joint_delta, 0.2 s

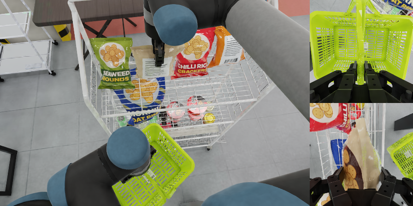R joints -176 -76 92 -106 -90 98, 570 -72 1123, 0 0 -100, -100 6 0, 64. L joints -247 -109 142 -123 -90 -102, 238 34 1006, 0 0 -100, 59 -81 0, 11. Camera 152 1 1651, 42 -7 -91, -15 -99 1

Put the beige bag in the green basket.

R496485520506511527499 L500500500500500500489
